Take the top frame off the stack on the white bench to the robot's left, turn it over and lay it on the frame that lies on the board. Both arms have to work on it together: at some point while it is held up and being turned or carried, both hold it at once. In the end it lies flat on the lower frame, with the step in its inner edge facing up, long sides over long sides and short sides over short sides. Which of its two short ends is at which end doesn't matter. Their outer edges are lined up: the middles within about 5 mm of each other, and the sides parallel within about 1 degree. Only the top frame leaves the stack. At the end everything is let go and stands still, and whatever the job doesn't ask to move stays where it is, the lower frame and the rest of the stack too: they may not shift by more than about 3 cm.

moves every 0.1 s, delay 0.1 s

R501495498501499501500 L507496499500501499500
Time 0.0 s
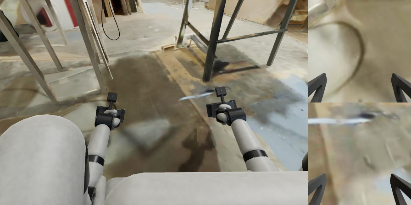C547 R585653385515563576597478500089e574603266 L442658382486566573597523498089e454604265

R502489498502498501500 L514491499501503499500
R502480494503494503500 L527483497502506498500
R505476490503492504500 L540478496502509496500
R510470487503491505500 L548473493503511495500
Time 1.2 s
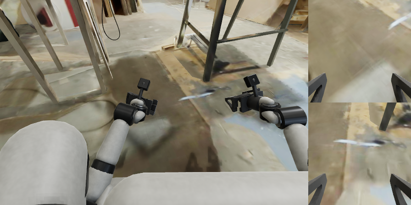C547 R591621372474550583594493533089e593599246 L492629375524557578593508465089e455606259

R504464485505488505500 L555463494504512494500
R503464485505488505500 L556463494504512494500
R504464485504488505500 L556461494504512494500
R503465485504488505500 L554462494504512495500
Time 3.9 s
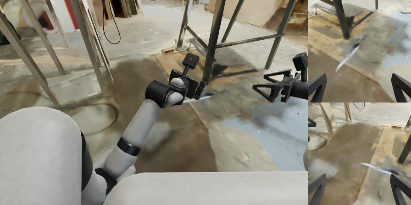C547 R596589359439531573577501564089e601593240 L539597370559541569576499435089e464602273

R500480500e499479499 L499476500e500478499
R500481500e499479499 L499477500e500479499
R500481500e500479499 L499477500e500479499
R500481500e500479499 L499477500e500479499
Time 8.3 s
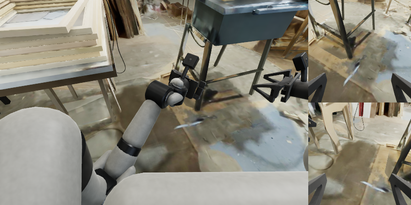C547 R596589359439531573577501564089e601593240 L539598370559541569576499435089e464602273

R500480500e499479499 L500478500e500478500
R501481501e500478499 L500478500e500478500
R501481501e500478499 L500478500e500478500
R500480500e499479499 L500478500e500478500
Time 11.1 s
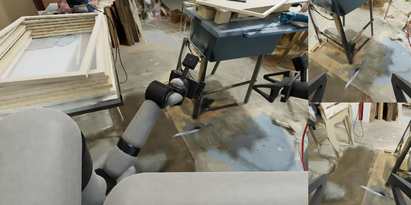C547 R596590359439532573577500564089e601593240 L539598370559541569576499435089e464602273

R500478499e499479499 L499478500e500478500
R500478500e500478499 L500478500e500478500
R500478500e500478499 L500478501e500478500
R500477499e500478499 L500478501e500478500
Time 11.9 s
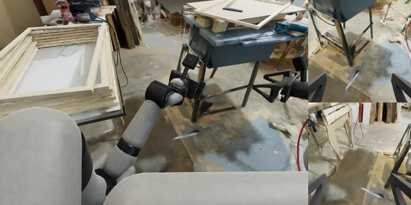C547 R596590359439532573577500564089e601593240 L539598370559541569576499435089e464602273

R499477499e500478499 L499478500e500478500
R500478500e500478499 L499478501e500478500
R500478500e500478499 L500478501e500478500
R500478499e499479499 L500478500e500478500
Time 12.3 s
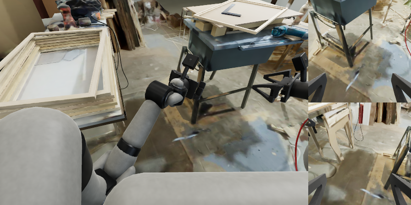C547 R596590359439532573577500564089e601593240 L539598370559541569576499435089e464602273

R500478499e499479499 L500478500e500478500
R500478499e500478499 L499478501e500478500
R500478500e500478499 L499478501e500478500
R500478500e500478499 L500478500e500478500
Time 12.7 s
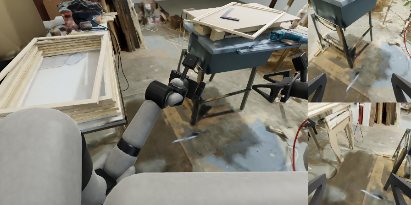C547 R596590359439532573577500564089e601593240 L539598370559541569576499435089e464602273

R500478499e500478499 L500478500e500478500
R500478499e500478499 L500478500e500478500
R500478500e499479499 L499478500e500478500
R500478500e499479499 L499478501e500478500
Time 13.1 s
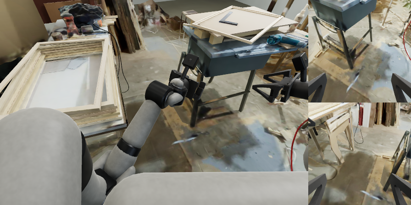C547 R596590359439532573577500564089e601593240 L539598370559541569576499435089e464602273

R500478499e500478499 L500478501e500478500
R500478499e500478499 L500478500e500478500
R500478500e500478499 L499478500e500478500
R500478500e500478499 L500478500e500478500
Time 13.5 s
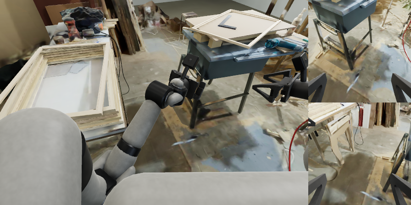C547 R596590359439532573577500564089e601593240 L539598370559541569576499435089e464602273

R500478499e499478499 L500478500e500478500
R499477499e499479499 L500478501e500478500
R500477499e500478499 L499478500e500478500
R500478500e500478499 L499478500e500478500
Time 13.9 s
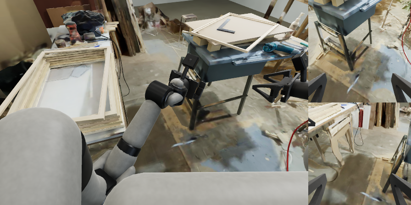C547 R596590359439532573577500564089e601593240 L539598370559541569576499435089e464602273

R500478500e500478499 L500478500e500478500
R500480499e499481499 L500480501e500481500
R499487499e499488499 L500488501e500488500
R499494500e499494499 L499494500e500493499
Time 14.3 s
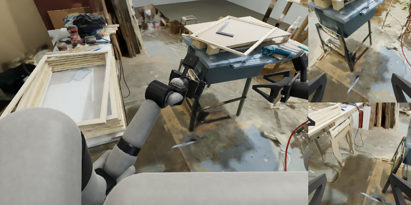C547 R596590359439532573577501564089e601593240 L539597370559541569576499435089e464602273

R499496500e498496499 L499498500e500496498
R499497500e498497499 L499498500e500496498
R499497499e498497499 Le500496498
R499497499
R499497500
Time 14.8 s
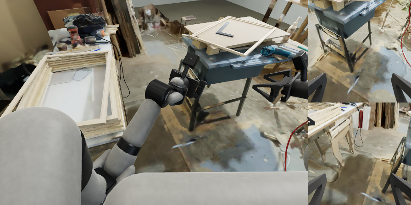C547 R596589359439532573577501564089e601593240 L539597370559541569576499435089e464601273

R500498500
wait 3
B504497500
B507493501
B511490502
B513488502
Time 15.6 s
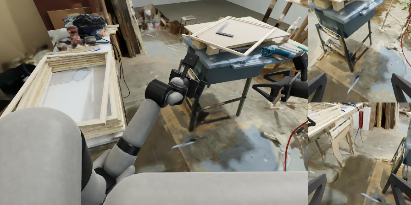C547 R596589359439532573577501564089e601593240 L539597370559541569576499435089e464601273

B514488502
B514488502
B514487502
B514487502
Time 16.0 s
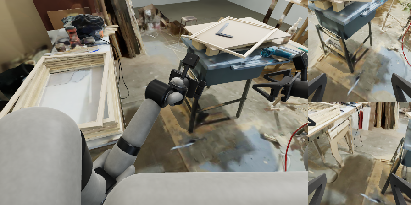C547 R596589359439532573577501564089e601593240 L539597370559541569576499435089e464601273

B514487502
B514487502
B514488502
B514488503
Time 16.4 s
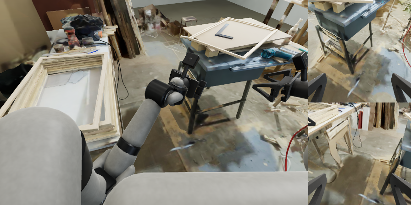C547 R596589359439532573577501564089e601593240 L539597370559541569576499435089e464601273

B514488503
B514487502
B514487502
B514487502
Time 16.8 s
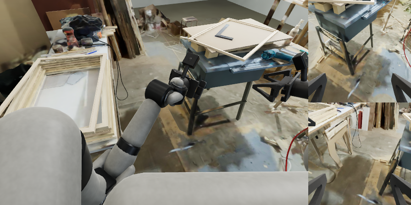C547 R596589359439532573577501564089e601593240 L539597370559541569576499435089e464601273

B514487503
B514487503
B514488502
B514488502
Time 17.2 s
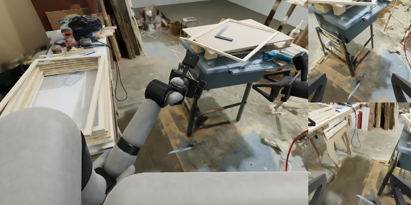C547 R596589359439532573577501564089e601593240 L539597370559541569576499435089e464601273

B514488502
B514487503
B514487503
B514487503
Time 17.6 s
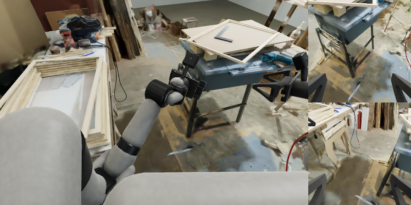C547 R596589359439532573577501564089e601593240 L539597370559541569576499435089e464601273

B514487502
B514487502
B514488502
B514488502
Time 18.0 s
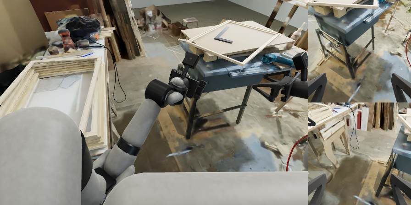C547 R596589359439532573577501564089e601593240 L539597370559541569576499435089e464601273

B514488502
B514487502
B514487502
B514487503
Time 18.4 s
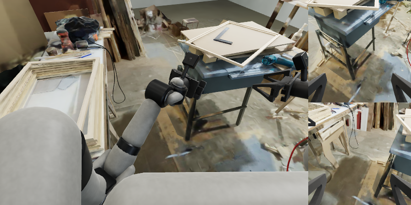C547 R596589359439532573577501564089e601593240 L539597370559541569576499435089e464601273

B514487503
B514487502
B514488502
B514488502
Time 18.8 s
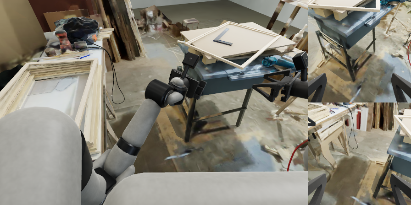C547 R596589359439532573577501564089e601593240 L539597370559541569576499435089e464601273

B514488502
B514487503
B514487503
B514487503
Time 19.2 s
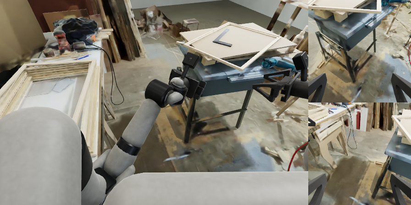C547 R596589359439532573577501564089e601593240 L539597370559541569576499435089e464601273

B514487502
B514487502
B514488502
B514488502
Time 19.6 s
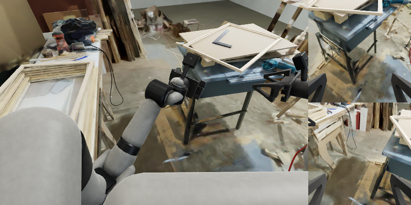C547 R596589359439532573577501564089e601593240 L539597370559541569576499435089e464601273

B514488503
B514487503
B510490502
B507494501
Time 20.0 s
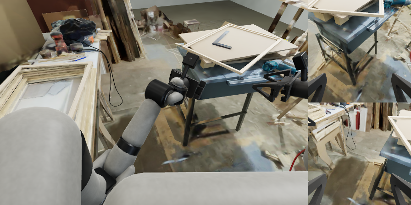C547 R596589359439532573577501564089e601593240 L539597370559541569576499435089e464601273

hold
hold
hold
hold
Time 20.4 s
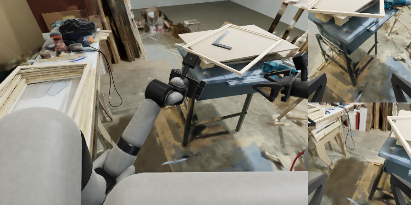C547 R596589359439532573577501564089e601593240 L539597370559541569576499435089e464601273

hold
L493500504500500500467
L485500508500500500467
L469501515500500500480
L459501520
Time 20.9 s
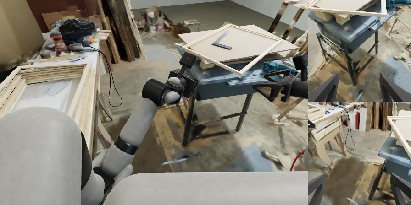C547 R596589359439532573577501564089e601593240 L535598371559542569576499435055e462601273

L446501523499498501500
L440502523498497501500
L434503521497496502500
L434504518496495502500
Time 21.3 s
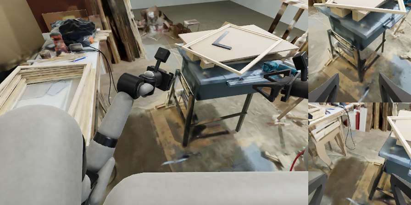C547 R596589359439532573577501564089e601593240 L513598381557543570579498438054e453598274

L433504514494494502500
L431507511492492503500
L430506506491490503500
L430504502490489503500
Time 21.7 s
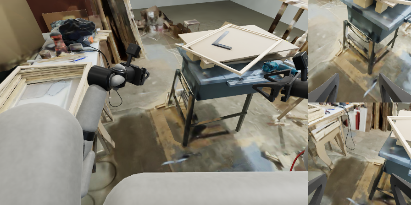C547 R596589359439532573577501564089e601593240 L485598387548550572585496447054e444595274

L430504498489488504500
L430503494488486504500
L430503488487485504500
L430503485486484504500
